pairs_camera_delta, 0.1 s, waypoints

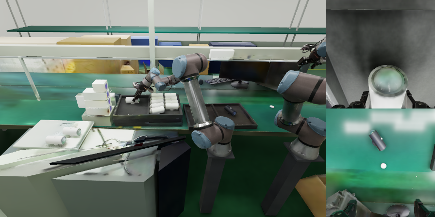R 985 -281 1229, 6 47 88, -100 2 5, 88. L -249 -84 1504, -63 67 39, 3 53 -85, 56. Camera 796, 0 -85 -53

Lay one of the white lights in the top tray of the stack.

L: position x=+0 y=-3 z=-2 rotation rx=+0.1 ry=+0.0 rz=+0.0 grip=+14
